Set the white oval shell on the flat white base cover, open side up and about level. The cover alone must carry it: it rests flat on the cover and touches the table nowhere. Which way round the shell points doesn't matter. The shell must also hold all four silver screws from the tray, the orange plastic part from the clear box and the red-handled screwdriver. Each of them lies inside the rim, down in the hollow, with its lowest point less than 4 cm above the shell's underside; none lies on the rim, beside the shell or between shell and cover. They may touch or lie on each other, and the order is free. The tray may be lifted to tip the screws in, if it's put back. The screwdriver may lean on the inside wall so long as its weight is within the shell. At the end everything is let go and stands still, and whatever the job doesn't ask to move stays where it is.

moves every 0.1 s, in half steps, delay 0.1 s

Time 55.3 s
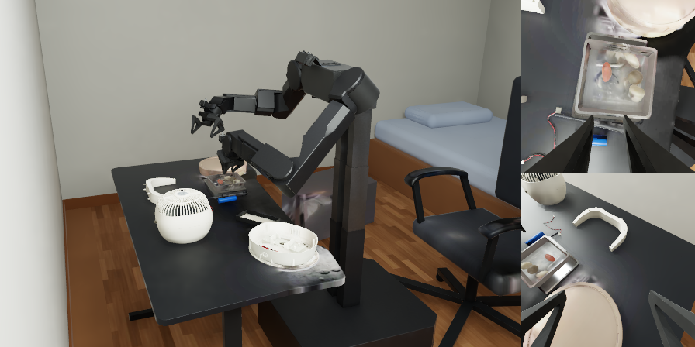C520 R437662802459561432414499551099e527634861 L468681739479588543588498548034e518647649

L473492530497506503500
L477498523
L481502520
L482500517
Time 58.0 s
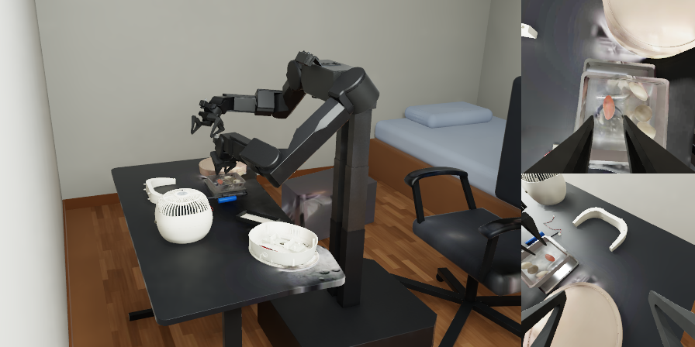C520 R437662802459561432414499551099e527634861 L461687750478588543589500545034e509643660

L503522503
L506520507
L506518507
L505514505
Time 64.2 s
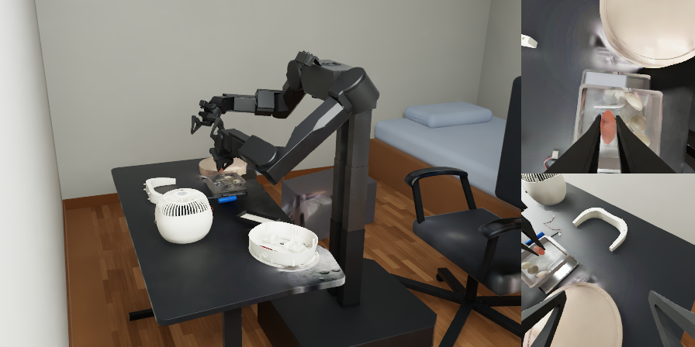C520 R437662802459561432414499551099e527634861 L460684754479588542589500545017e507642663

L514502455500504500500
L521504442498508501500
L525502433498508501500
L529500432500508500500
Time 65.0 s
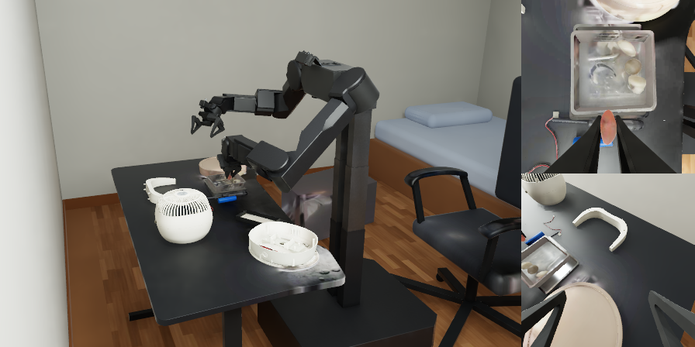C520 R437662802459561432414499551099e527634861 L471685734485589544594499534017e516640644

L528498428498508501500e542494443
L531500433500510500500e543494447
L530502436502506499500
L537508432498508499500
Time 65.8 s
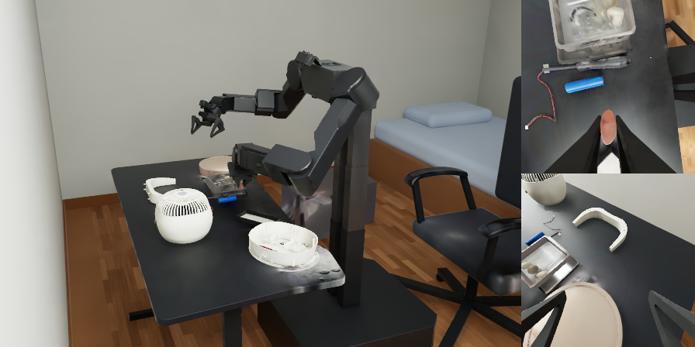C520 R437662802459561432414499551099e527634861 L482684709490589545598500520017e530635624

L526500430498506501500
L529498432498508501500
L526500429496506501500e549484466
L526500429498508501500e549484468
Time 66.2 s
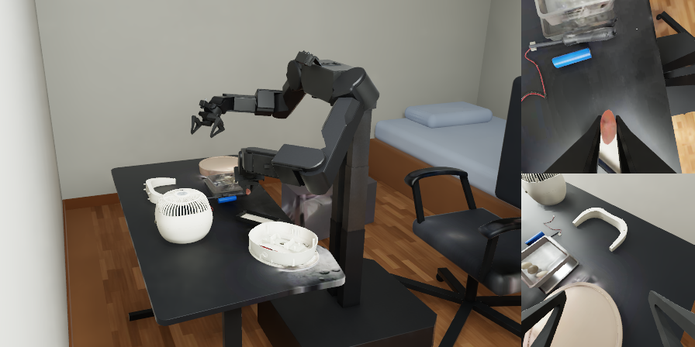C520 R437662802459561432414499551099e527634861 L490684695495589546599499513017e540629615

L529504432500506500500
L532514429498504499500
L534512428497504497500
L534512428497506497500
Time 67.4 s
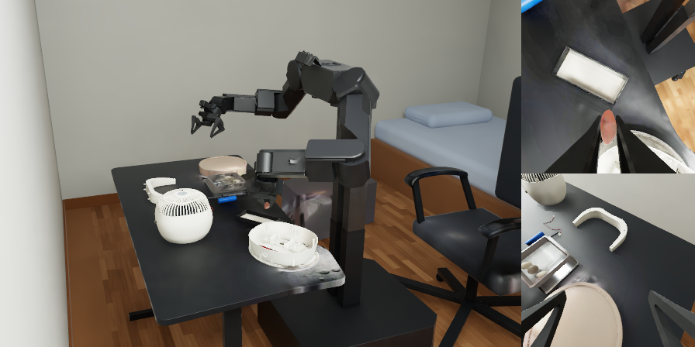C520 R437662802459561432414499551099e527634861 L506682656503589545599503489017e564618602

L539514431500502494500e542490493
L539512431501504496500e539482491
L542508434499506496500
L537508446499506498500
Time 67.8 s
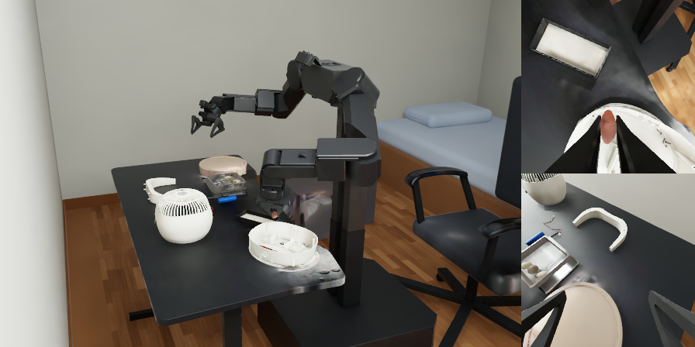C520 R437662802459561432414499551099e527634861 L512684643506590544599501485017e571617601

L537524467501506496500
L536538471498506492500e498464492
L516538481e488478495
L513538480495498495500
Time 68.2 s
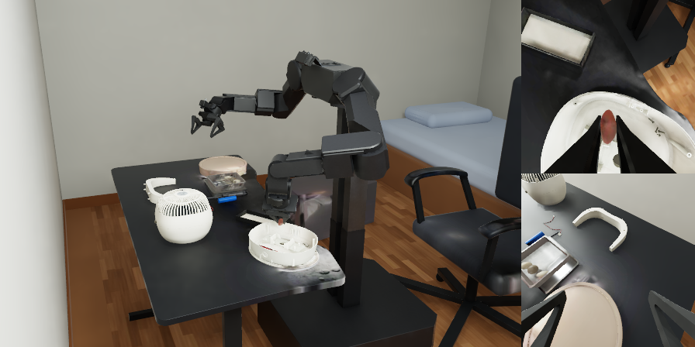C520 R437662802459561432414499551099e527634861 L517688636508589545598502479017e574611599

L512540484497496497500
L514534492498498494500
L518534497500498492500
L518534499500498494500e490502501
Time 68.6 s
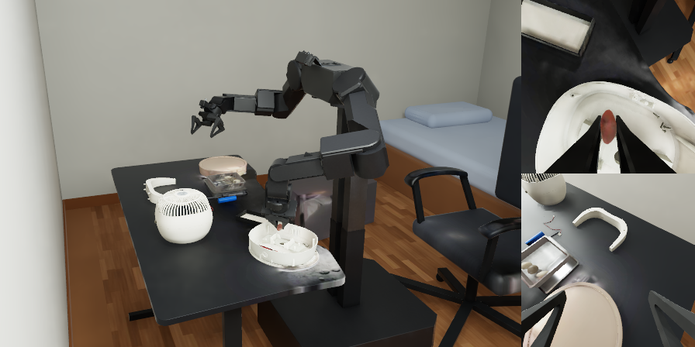C520 R437662802459561432414499551099e527634861 L516690634506590543598503480017e572610599

L519538501500498492500e488502501
L518532497500500492500
L500518492
L498516494
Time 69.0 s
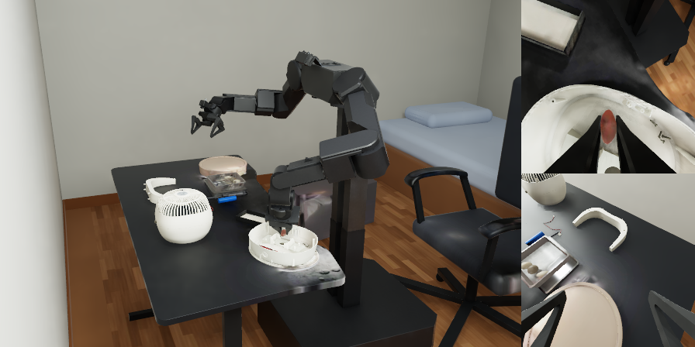C520 R437662802459561432414499551099e527634861 L519695634508589544598501481017e572610599

L502520499
L502518499
L504516501
L504516501
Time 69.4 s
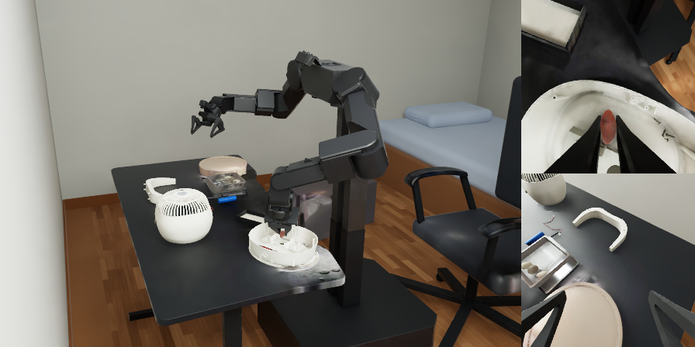C520 R437662802459561432414499551099e527634861 L518696634507590544598502481017e571611599

L504514501
L504514501
L505510503
L504508501
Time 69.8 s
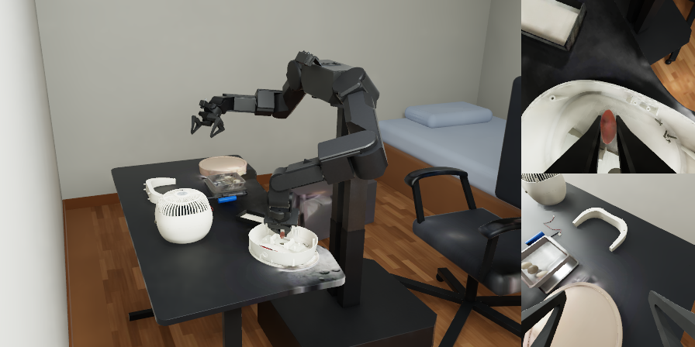C520 R437662802459561432414499551099e527634861 L518697634508590544598501481017e571611599

L502504501
hold
L502502501499500498514
L502502501499500498510
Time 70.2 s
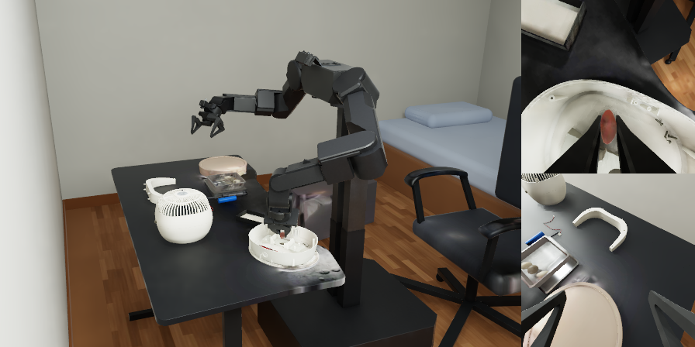C520 R437662802459561432414499551099e527634861 L518697634508590543598501481017e570611599

L501502502502500499506
hold
L503502497
hold
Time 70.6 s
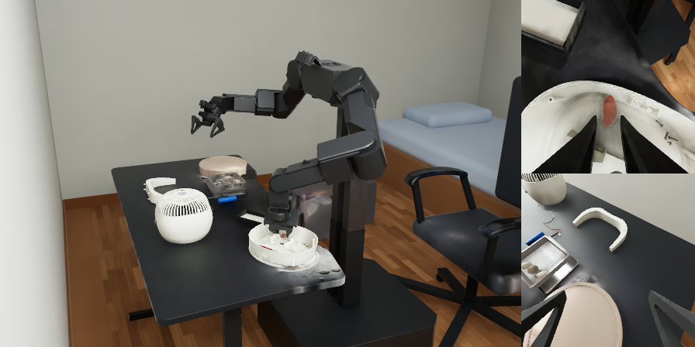C520 R437662802459561432414499551099e527634861 L518698634508589544598500481027e570611599

L500486500
L499474498
L497448497
L494428500
L484408486498500509500
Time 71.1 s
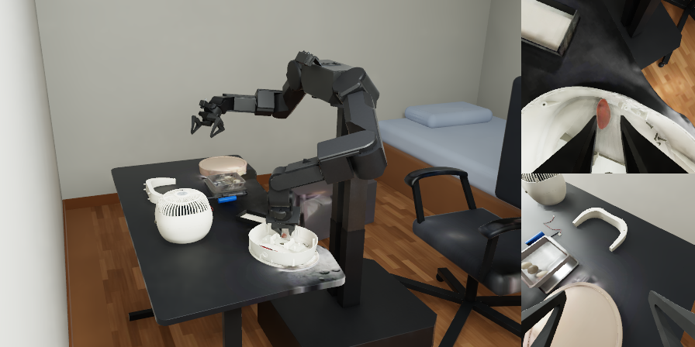C520 R437662802459561432414499551099e527634861 L520694635512589544598496480027e571610599

L486404479498500509500
L490410478498500507540e518440491
L490416478498500507540e517438493
L497436476497500505540
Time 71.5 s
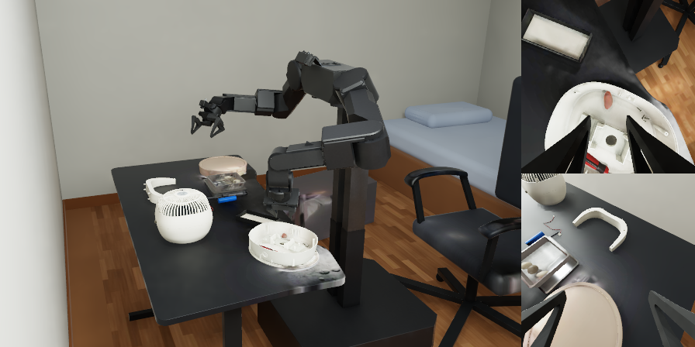C520 R437662802459561432414499551099e527634861 L518678632510589545598499481051e573602598

L503456482499500502539
L506476490498500501527
L499484496499500504511
L501488498
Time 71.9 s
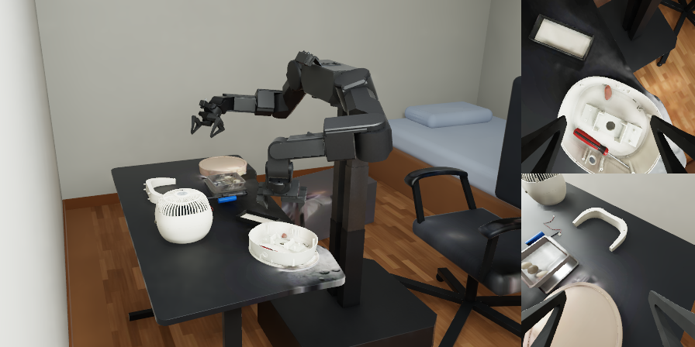C520 R437662802459561432414499551099e527634861 L518672629510589544598499481099e575597597

L503488497
L503488495
L501490498
L499490498
L498494499
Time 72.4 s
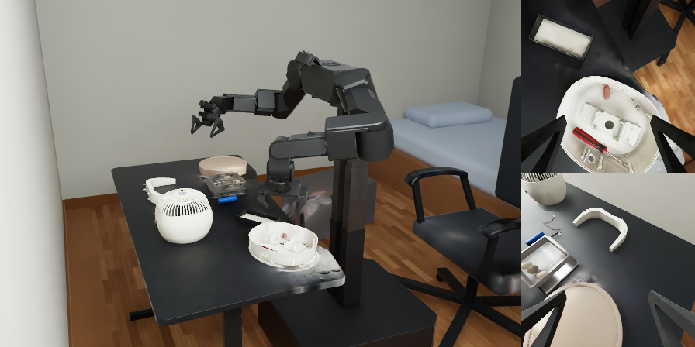C520 R437662802459561432414499551099e527634861 L518672629509590543598499481099e575597597

L498496499
hold
hold
hold
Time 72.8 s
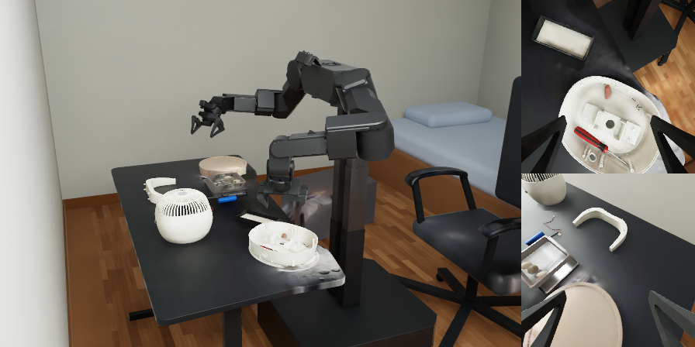C520 R437662802459561432414499551099e527634861 L518671629509590544598500481099e576596597

hold
hold
hold
hold
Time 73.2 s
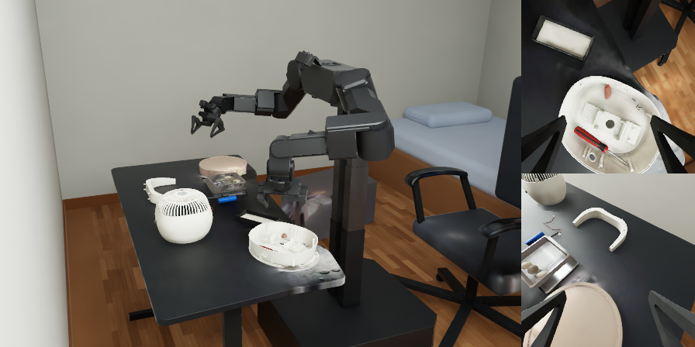C520 R437662802459561432414499551099e527634861 L518671629509590544598500481099e576596597

hold
hold
hold
hold
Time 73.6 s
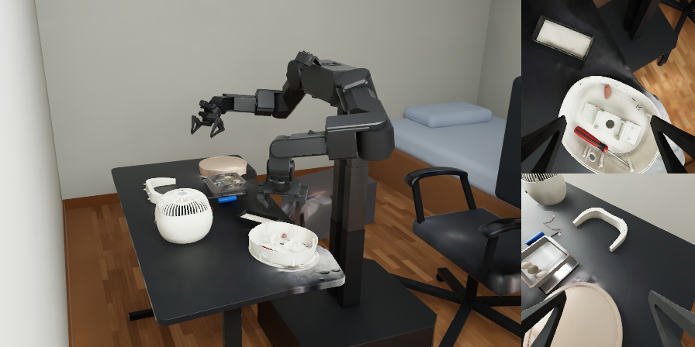C520 R437662802459561432414499551099e527634861 L518671629509590544598500481099e576596597

hold
hold
hold
hold
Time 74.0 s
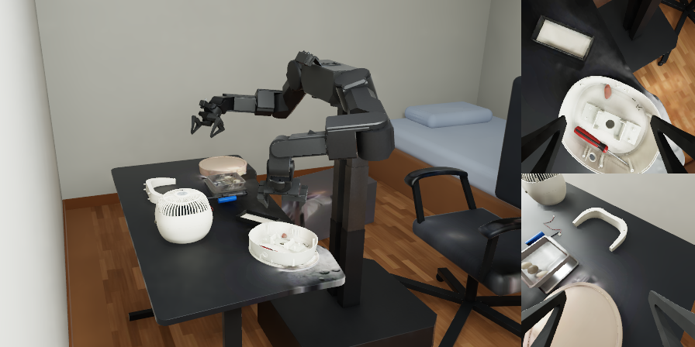C520 R437662802459561432414499551099e527634861 L518671629509590544598500481099e576596597

done
